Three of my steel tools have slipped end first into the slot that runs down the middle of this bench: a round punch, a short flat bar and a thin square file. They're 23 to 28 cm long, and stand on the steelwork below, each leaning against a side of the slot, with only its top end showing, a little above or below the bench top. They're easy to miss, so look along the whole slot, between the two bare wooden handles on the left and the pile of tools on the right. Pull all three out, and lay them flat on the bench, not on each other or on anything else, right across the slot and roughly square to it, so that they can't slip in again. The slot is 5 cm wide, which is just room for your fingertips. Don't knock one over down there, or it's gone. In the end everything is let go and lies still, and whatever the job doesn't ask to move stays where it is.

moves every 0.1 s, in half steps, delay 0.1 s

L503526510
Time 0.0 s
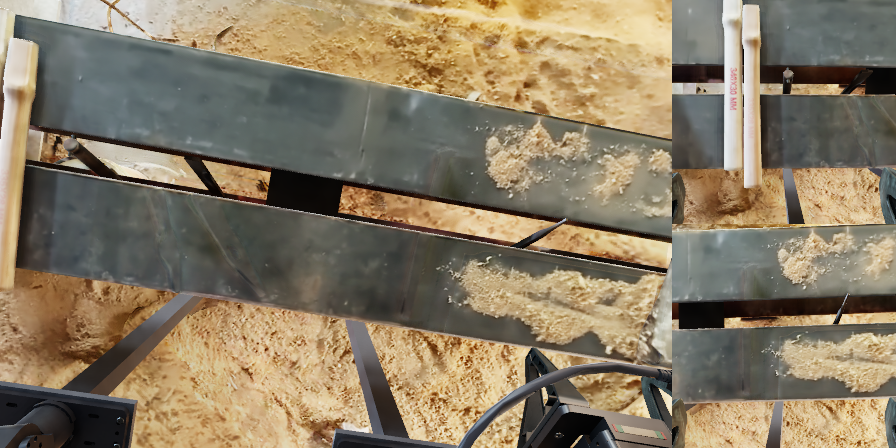C596 R553584211507589545598502481098 L406585236508590543599499485098

L506550519
L509574527496500500484
L512574535498500502484
L511568543500500502490
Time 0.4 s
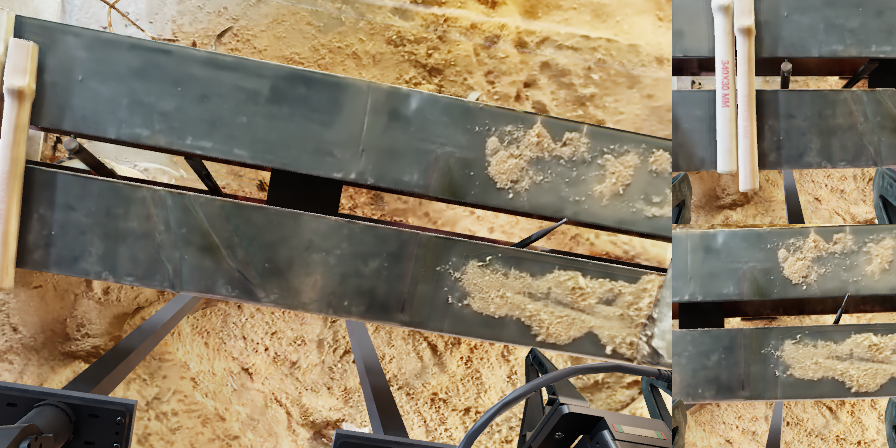C596 R553584211507589545598502481098 L407596238508592539599498484083

L507544537
L507548539500498502484
L507558539498498502485
L511576539494498503492
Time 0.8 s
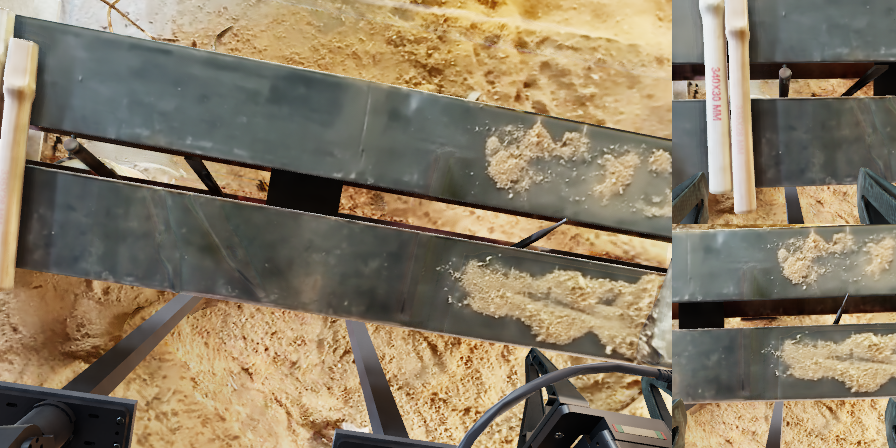C596 R553584211507589545598502481098 L409604243508592538599499483068

L508560529
L508558531496498500486
L508558535498498502486
L511576537494498503492
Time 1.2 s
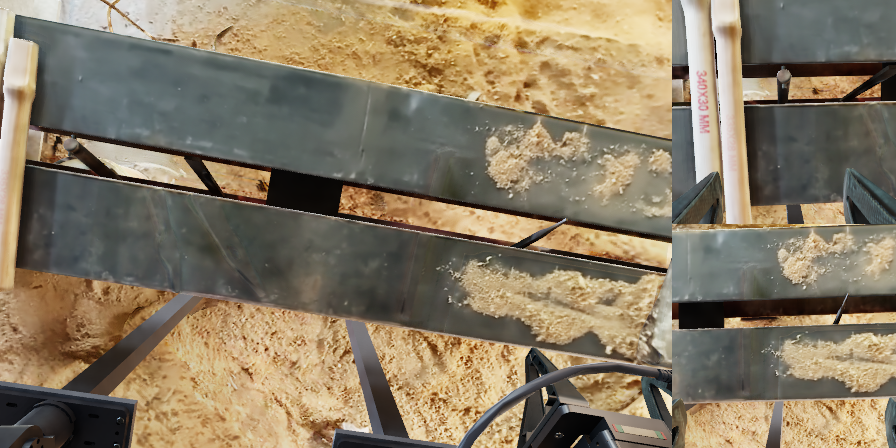C596 R553584211507589545598502481098 L410615247507594534598499483054

L507560527494498501500
L507560527494498501490
L506560530496498502490
L510580531492498503495
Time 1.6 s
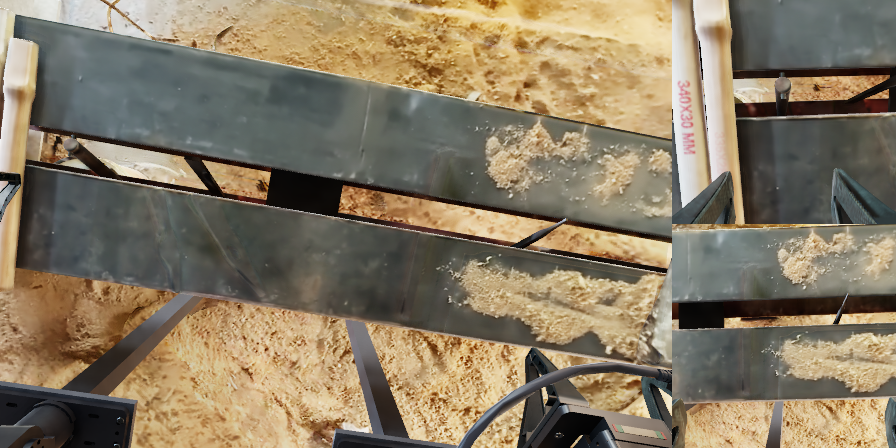C596 R553584211507589545598502481098 L412624251507595531598499482047

L507566521492498503500
L506562519494498501500
L504552520498498500500
L504558518496498500500
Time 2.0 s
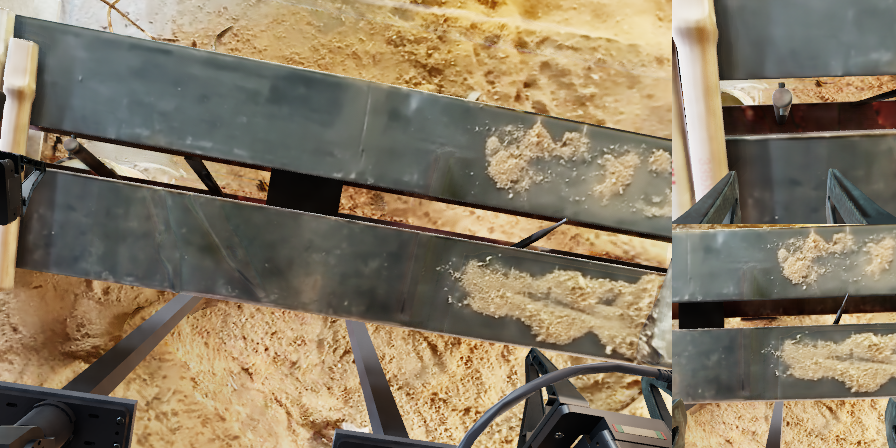C596 R553584211507589545598502481098 L413634254506596527598499482045

L505560511494498501500
L505550509
L505540507496498502500
L502532504
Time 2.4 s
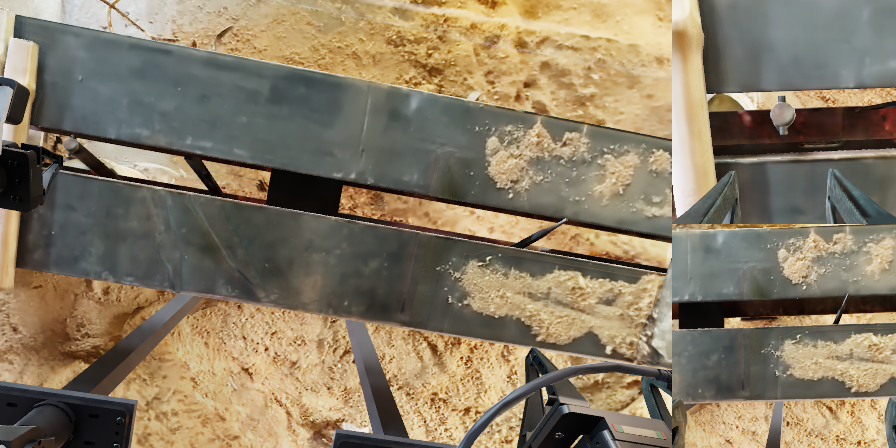C596 R553584211507589545598502481098 L414643257506596526598499482045

L502530500
L500530496
L500530496
L501530496
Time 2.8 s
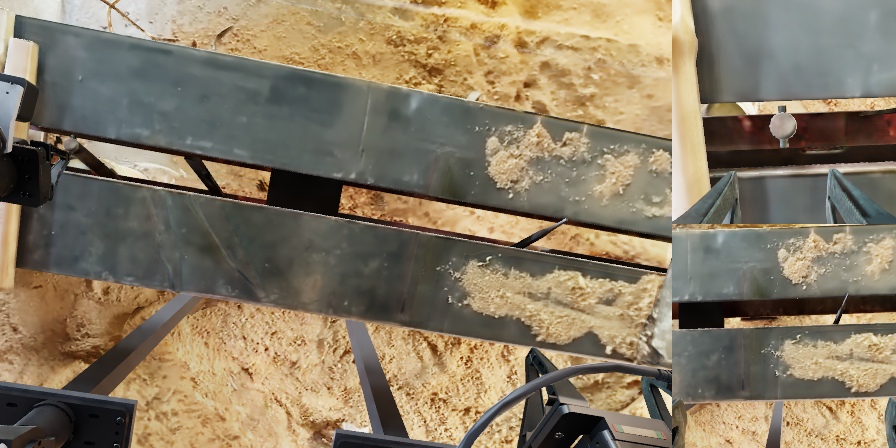C596 R553584211507589545598502481098 L414646257505596526598500482045

L501528496
L501522494
L501516494
L501514494
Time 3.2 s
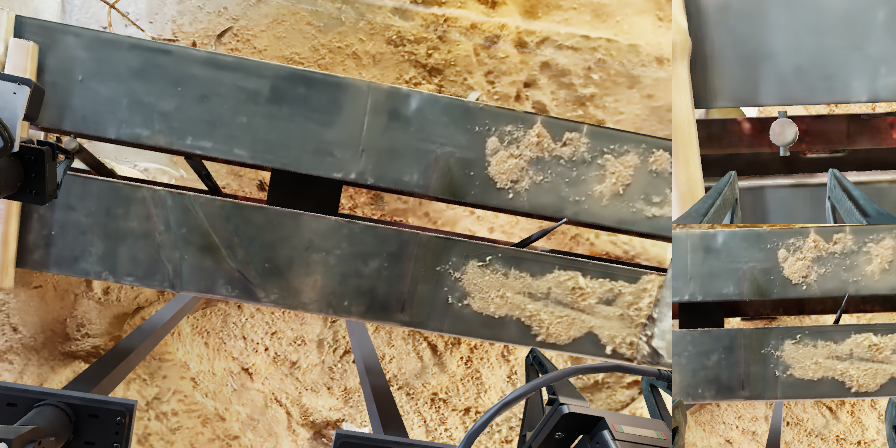C596 R553584211507589545598502481098 L414648258505596526598500482045

L501514492494498501500
L501514490494498501500
L501512490494498501500
L501510490494498501500
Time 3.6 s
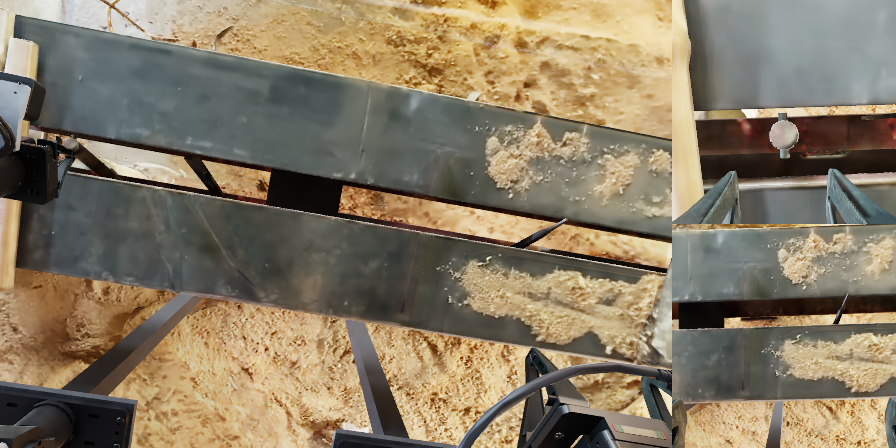C596 R553584211507589545598502481098 L414648258505596526598500482045

L499508494
L499504494
L499502494
L500500496
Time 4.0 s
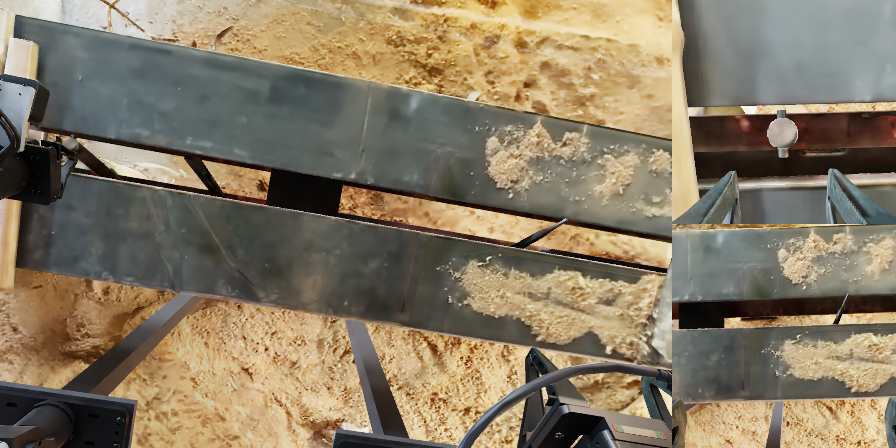C596 R553584211507589545598502481098 L414649257505597525598500483045

hold
hold
hold
hold
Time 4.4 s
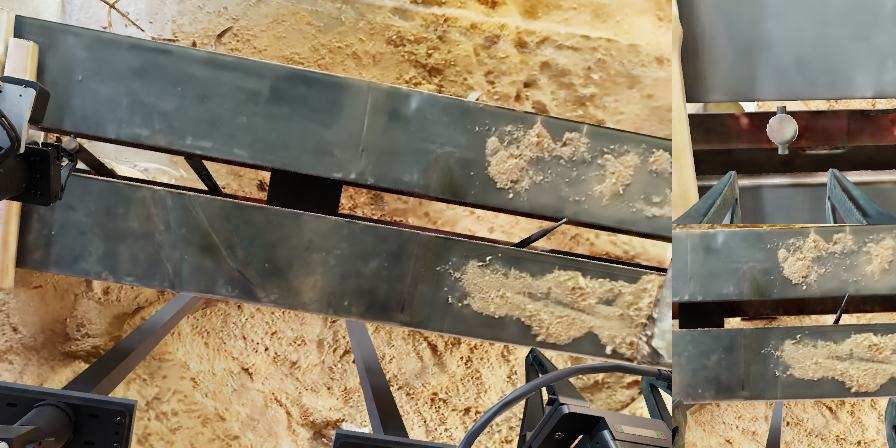C596 R553584211507589545598502481098 L414650257505597524598499483045

hold
L500518504
L501536508
L501552510
L501552512
L502540516
L502528520508502499500
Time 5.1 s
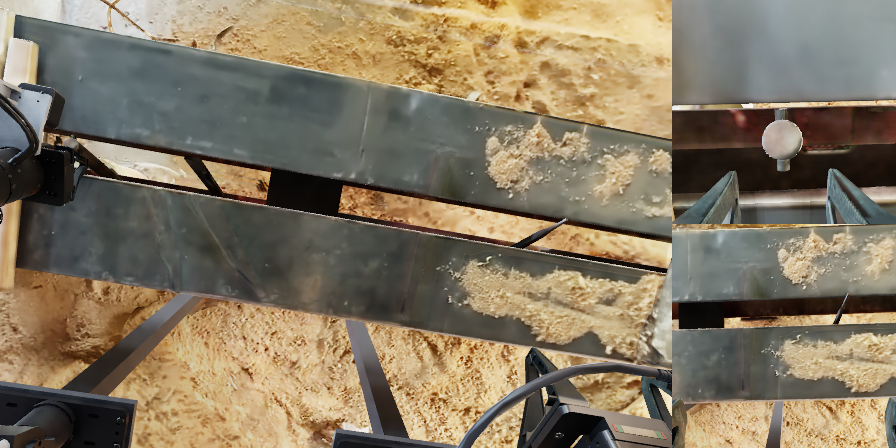C596 R553584211507589545598502481098 L414658256504598521598499483045

L502516520508502499500
L502516516506500499500
L502516514
L503518512
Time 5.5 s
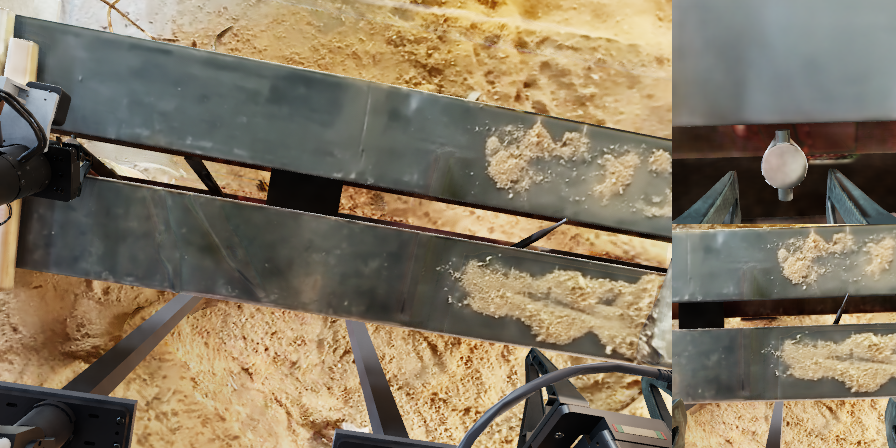C596 R553584211507589545598502481098 L414660258505597522598499483045

L503520510
L503520510
L501516510
L501512508
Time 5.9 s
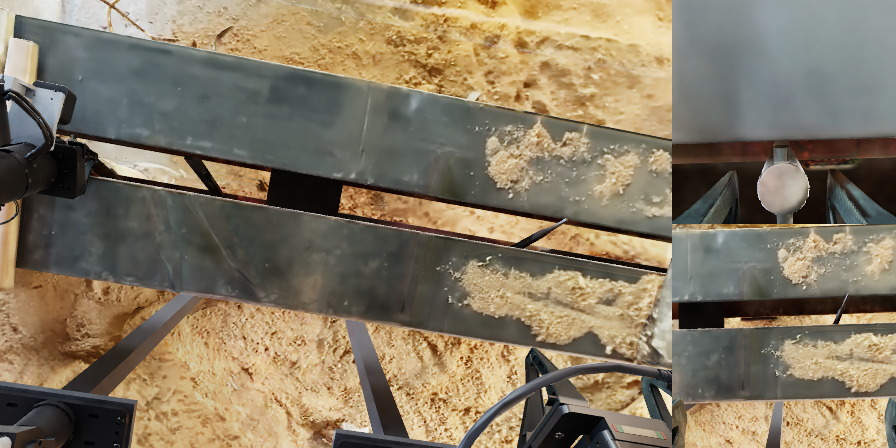C596 R553584211507589545598502481098 L414663258505597522598499483045

L501506508
L501504506
L501504506
L501504506
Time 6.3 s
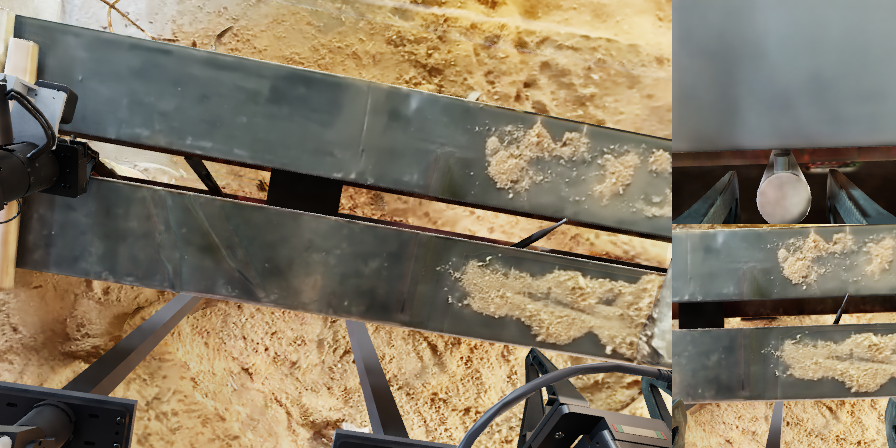C596 R553584211507589545598502481098 L414663259505597523598499483045

L500504504
hold
hold
hold
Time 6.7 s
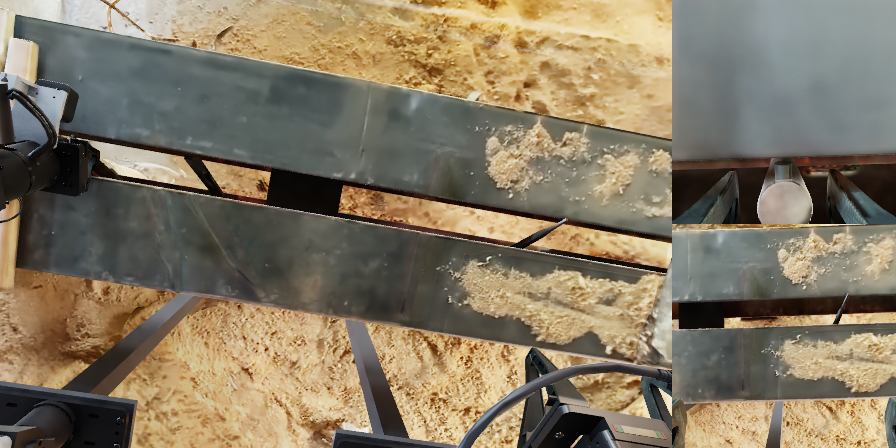C596 R553584211507589545598502481098 L414664259505597524598499483045

hold
hold
L500500498500500500460
L500500498500502500460
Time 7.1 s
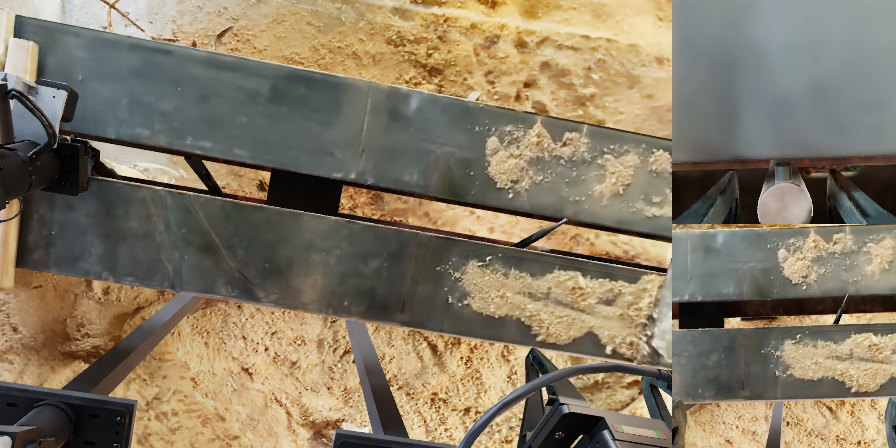C596 R553584211507589545598502481098 L414664259505597524598499483035

L500500498500502500475
L500500500500500500482
L500500500500500500482
L500500500500500500482
L500476500
L500454500
L500416504504500500490
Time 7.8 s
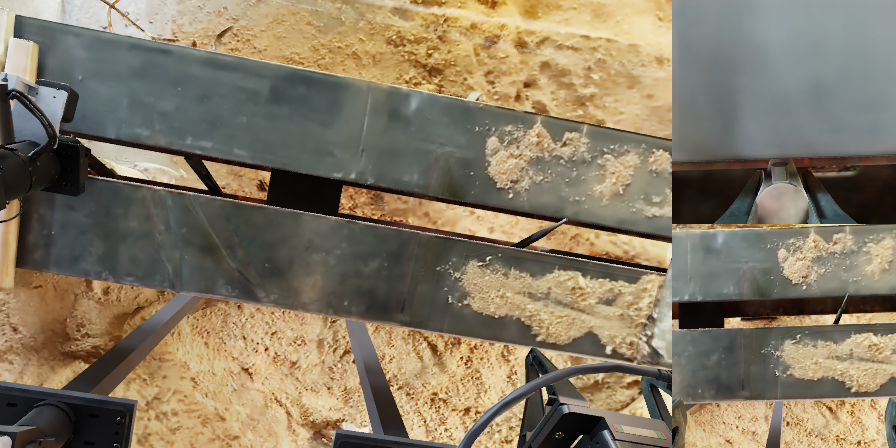C596 R553584211507589545598502481098 L415664259505597523598499483019

L502378514512500499490
L503340526520500498490
L502358530522500497490
L503352524520500498490
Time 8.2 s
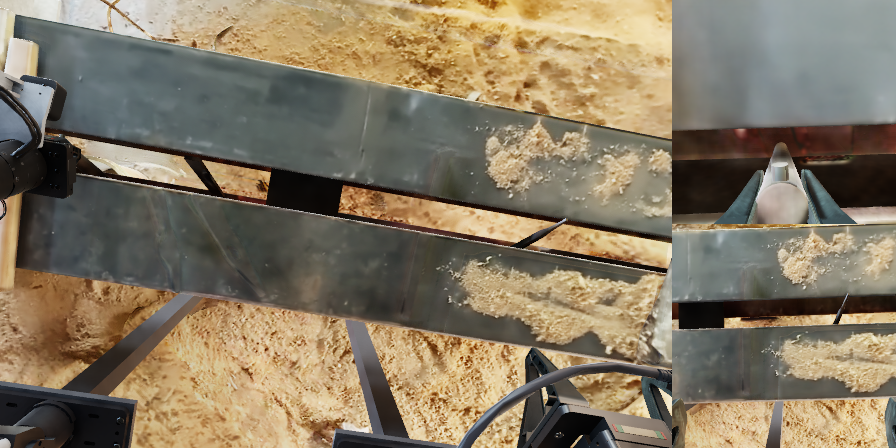C596 R553584211507589545598502481098 L415654259505597525598499483019

L502356514516500498490
L502340514516500496490
L501318512520500496490
L501352506518500498490
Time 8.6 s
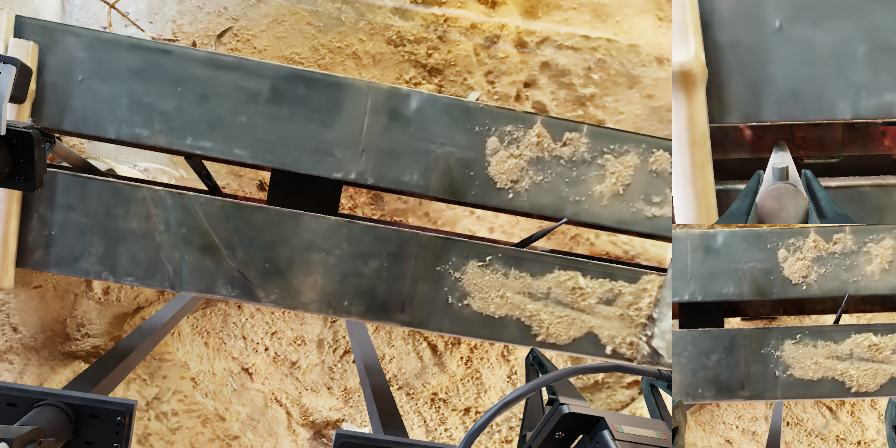C596 R553584211507589545598502481098 L415636262505596529598500482019

L500352502518500498490
L500352498514500498490
L500332500516500496490
L500318496516500496490
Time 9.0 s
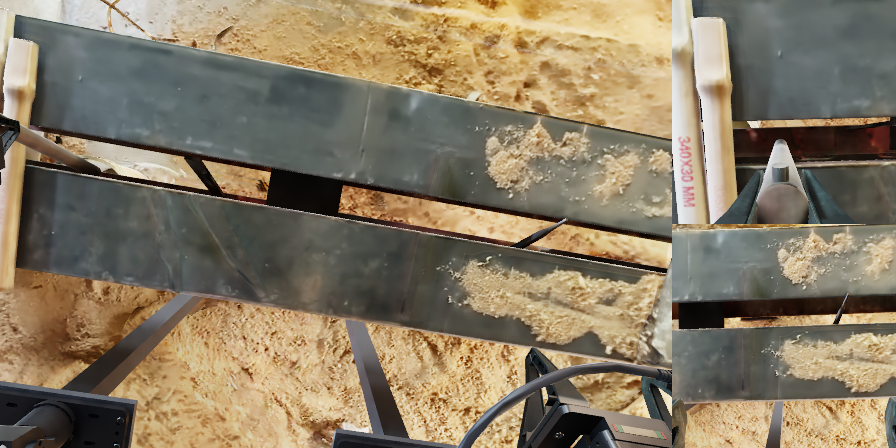C596 R553584211507589545598502481098 L415622264506594533598500482019

L499322492516500496490
L501348490514500496490
L501380492510500497490
L501428492
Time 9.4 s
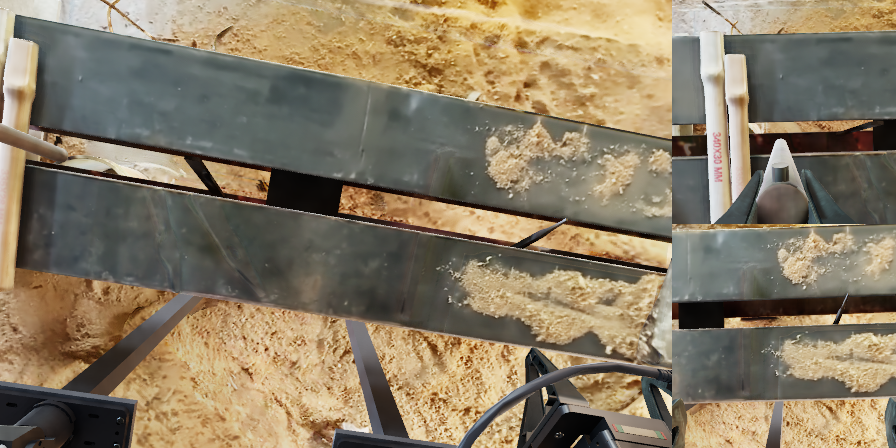C596 R553584211507589545598502481098 L415596264506592539598501483019

L501458492
L501470496
L502464502510500497490
L501458510514500496490
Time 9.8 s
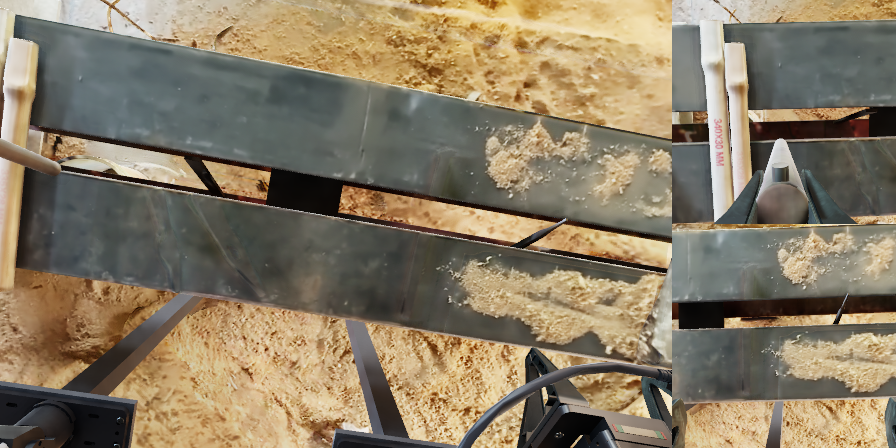C596 R553584211507589545598502481098 L415596262506594534598500482019

L501456512516500496490
L502460514516500496490
L503472510512502497490
L503482506510500499490
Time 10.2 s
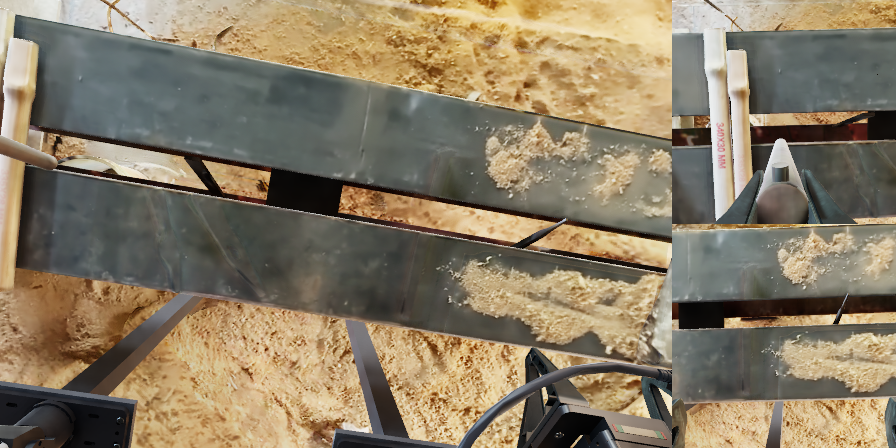C596 R553584211507589545598502481098 L415593263506593536598500482019

L500484504508500499490
L500486504508500499490
L500486502506500499490
L500488500
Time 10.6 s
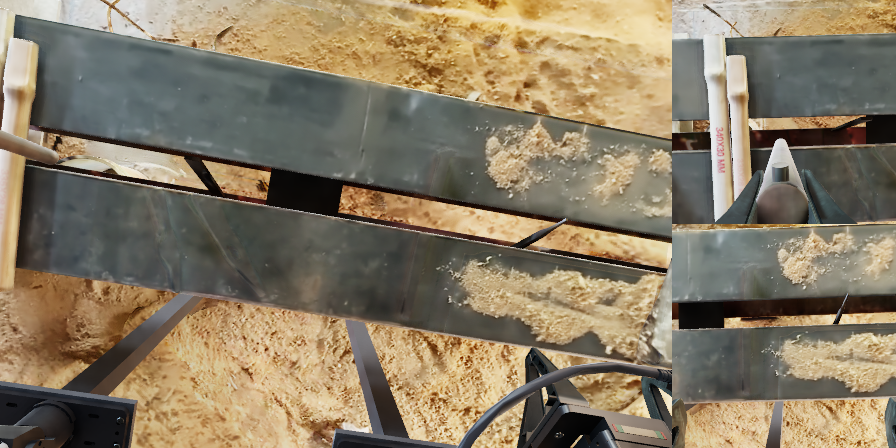C596 R553584211507589545598502481098 L415593264507592538598500482019

L500490498
L500492498
L500496498
hold
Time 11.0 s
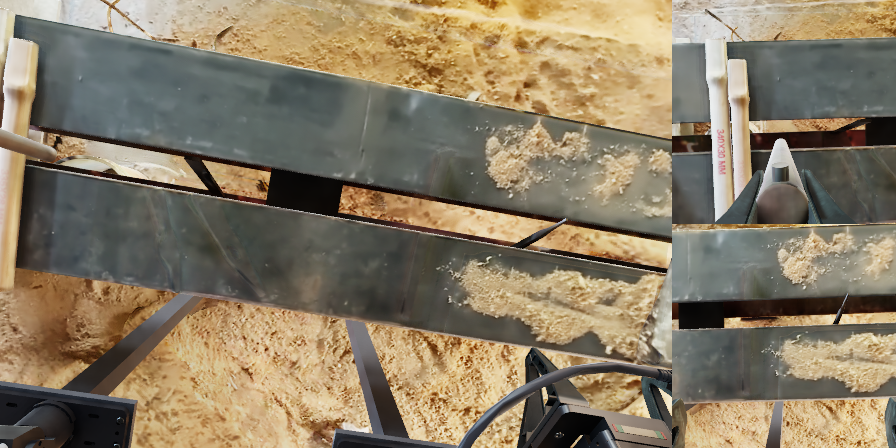C596 R553584211507589545598502481098 L415591263507592539598500482019

hold
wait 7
L500502504508500499490
L503502506516500498490
L507502509528500495490
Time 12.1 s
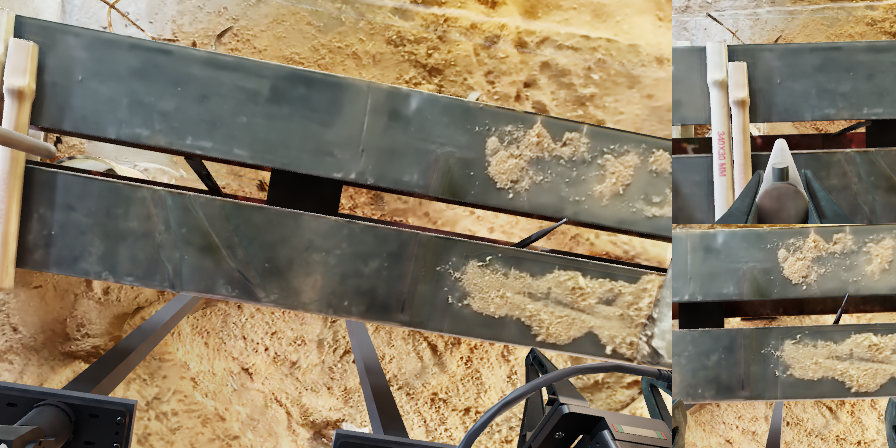C596 R553584211507589545598502481098 L415592263508591542598500482019

L512494513539500493490
L521492522547500492490
L528488533553500491490
L533490542555500491490
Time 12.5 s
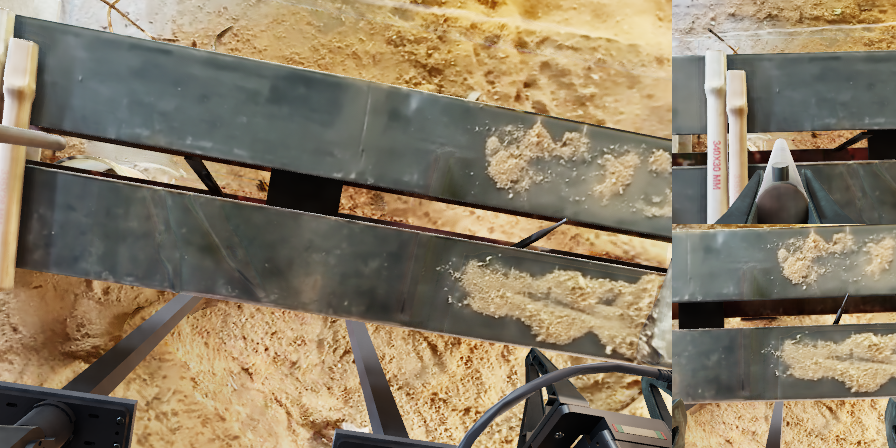C596 R553584211507589545598502481098 L416595261509585552598500483019

L538492550557500491490
L534504550555498491490
L530510551553498491490
L520510550547496492490
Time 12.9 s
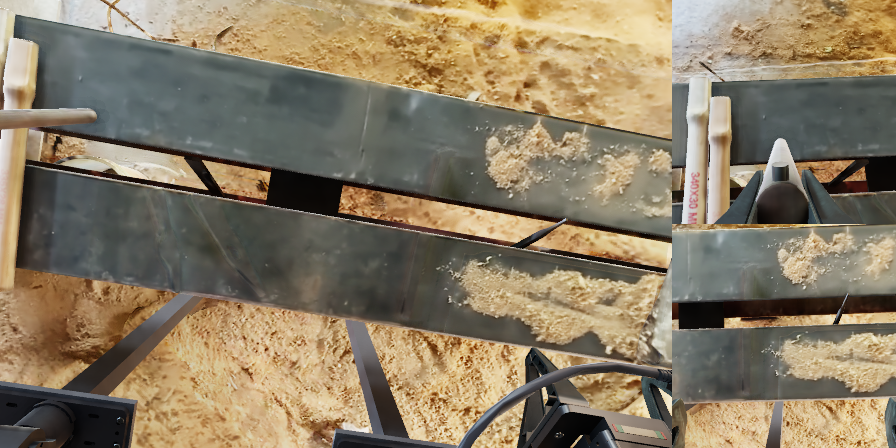C596 R553584211507589545598502481098 L421602261514575565598499481019

L512506549542496495490
L507520537530496496505
L503532526520496500500
L498540496510496501500
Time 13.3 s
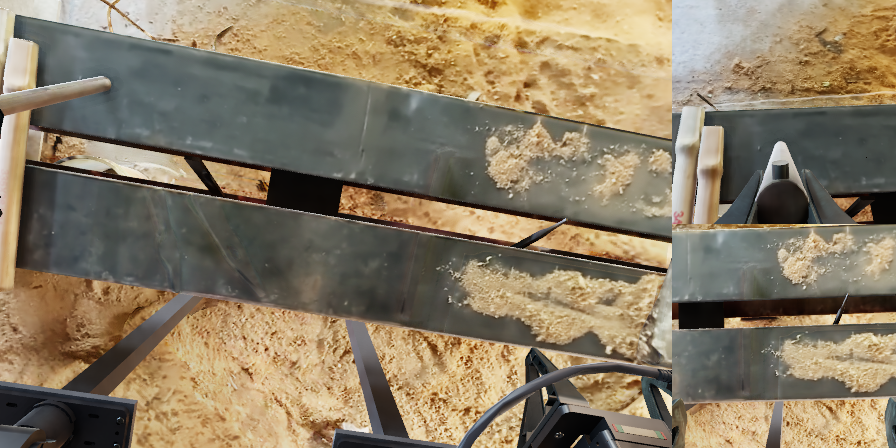C596 R553584211507589545598502481098 L423606265516561578598499481019

L494548470
L489562445
L487574429490498503500
L488574437486498504500
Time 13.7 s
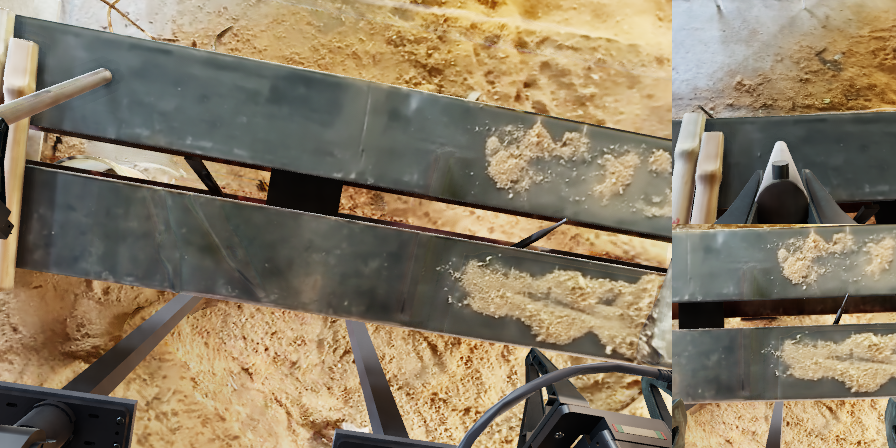C596 R553584211507589545598502481098 L422608259516554583598499481019

L486588435480498504500
L486602433477498507500
L486608431473498507500
L485624429469498508500
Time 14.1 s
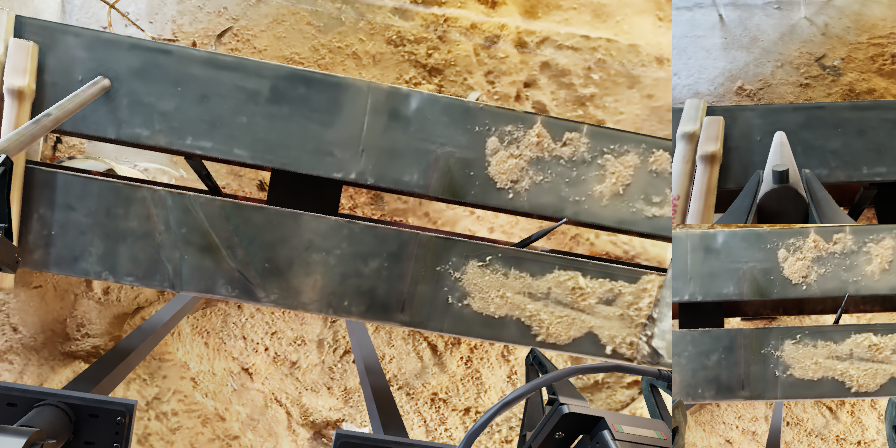C596 R553584211507589545598502481098 L421611252517551584598499481019

L485636427465498508500
L485640429463498509500
L489632441459498509500
L487640443459498509500
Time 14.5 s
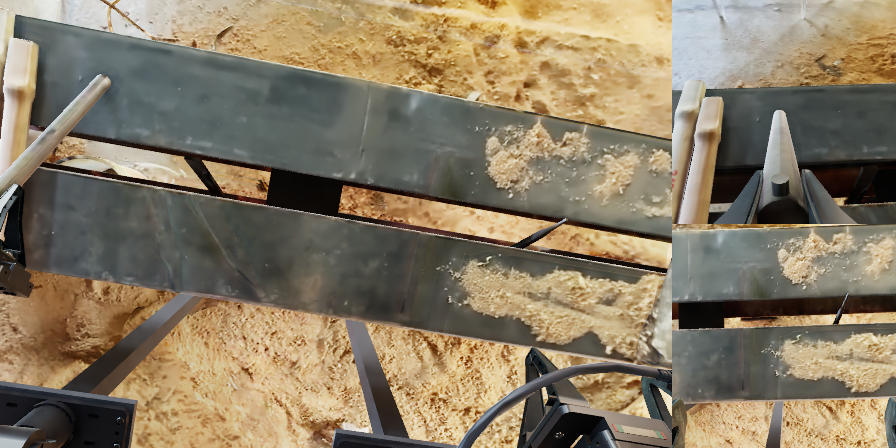C596 R553584211507589545598502481098 L420617246517550585598500481019

L486644439461498509500
L487634443463498509500
L487620447465498508500
L489602459475498507500
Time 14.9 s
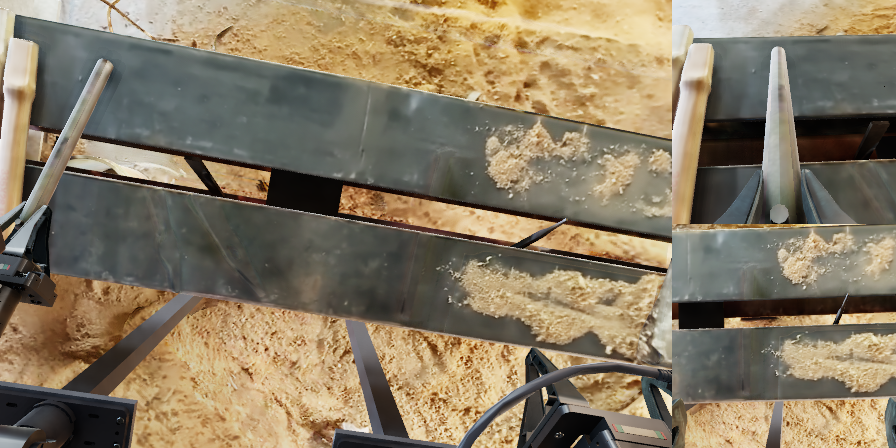C596 R553584211507589545598502481098 L419630240516559580598499481019

L489606459477498507500
L489606459477498507500
L490596465479498507500
L491580473485498506500
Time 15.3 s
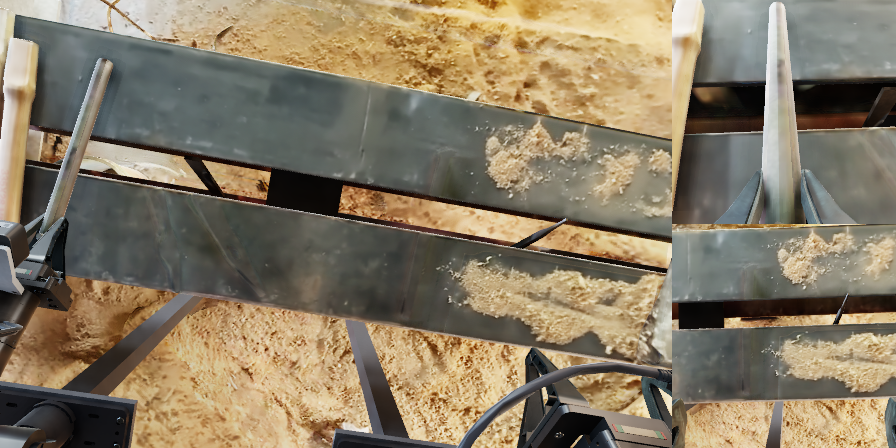C596 R553584211507589545598502481098 L419640236515563576598499482019

L491570479487498506500
L492556481489498505500
L494552481489498505500
L494550481489500505500
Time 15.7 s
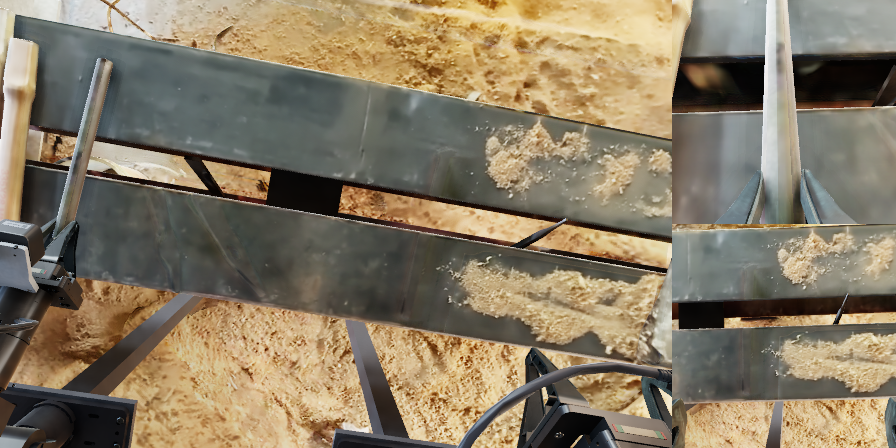C596 R553584211507589545598502481098 L418646235515564576598499482019

L494554481487500506500
L491552479486498504500
L491554477486498504500
L491556477487498506500
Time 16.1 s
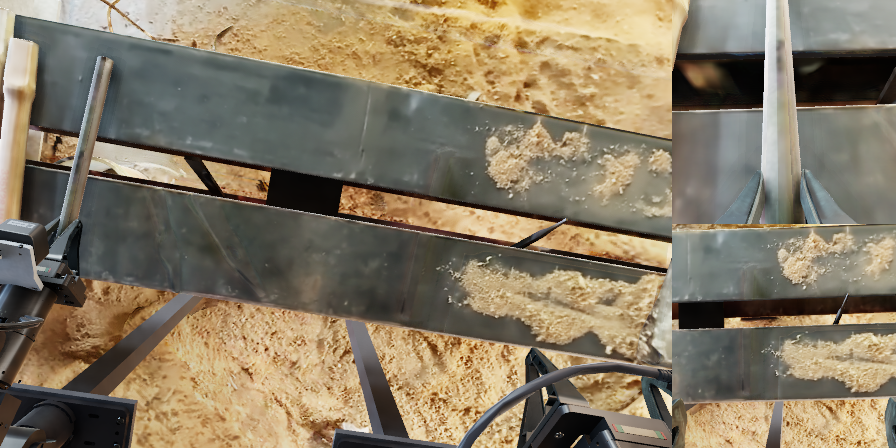C596 R553584211507589545598502481098 L418648235515563576598499482019

L491554477485498506500
L491548477485498506500
L493544475485498506500
L493542475485498506500
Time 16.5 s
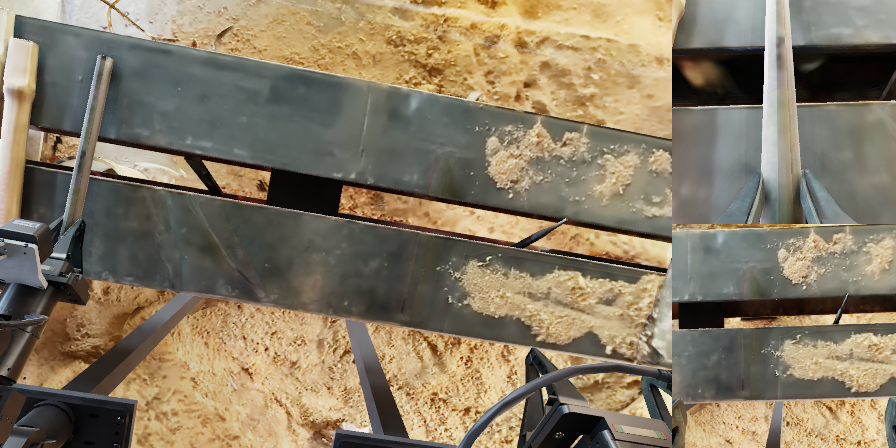C596 R553584211507589545598502481098 L418650236515563576598499482019

L493542475485500506500
L491542475484498504500
L491542475484500504500
L493538475484500504500
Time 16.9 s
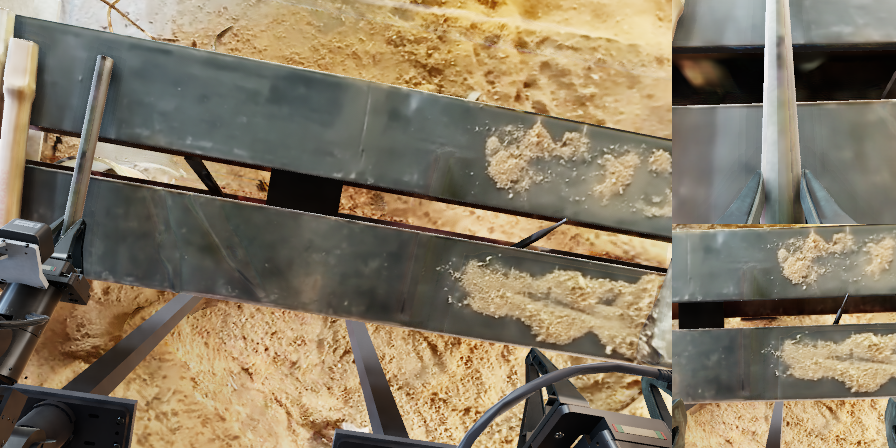C596 R553584211507589545598502481098 L418651235515563576598499482019

L493532477484500504500
L494526481488498503500
L496522482488498503500
L496518486490500503500
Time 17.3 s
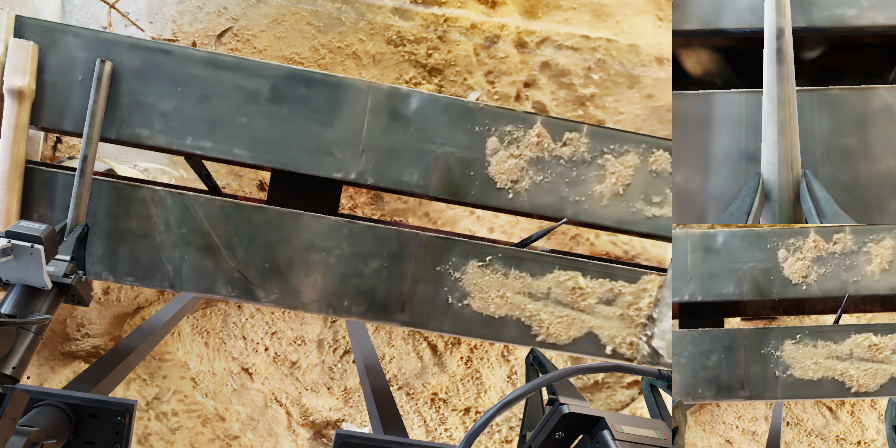C596 R553584211507589545598502481098 L418653234514566574598499482019

L497512490494500503500
L499506494
L500504496
hold
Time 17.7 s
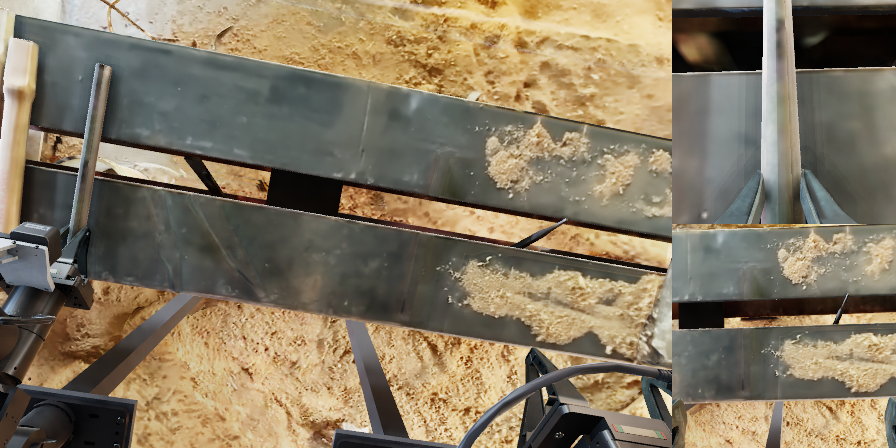C596 R553584211507589545598502481098 L418655232514568572598500482019

hold
L498498502500500500528
L498498502500500500528
L500496504502500500518
